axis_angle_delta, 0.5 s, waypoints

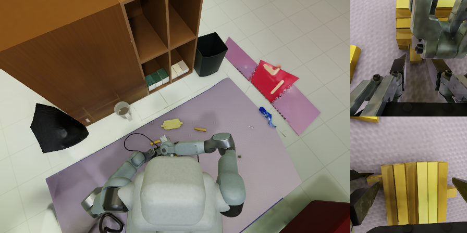R 327 27 38, 23 -9 -97, 48 -86 19, 101. L 292 84 21, 31 -56 -77, -87 -49 0, 28. Camera 30 -10 1505, 35 1 -94, 2 -100 -1

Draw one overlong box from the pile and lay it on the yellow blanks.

right position: 0.1 -0.3 -0.4; rotation: -0.88 -0.47 -0.02 0.1
left position: 0.4 -0.6 -0.5; rotation: -0.99 -0.08 -0.14 0.1; gripper: 1.6
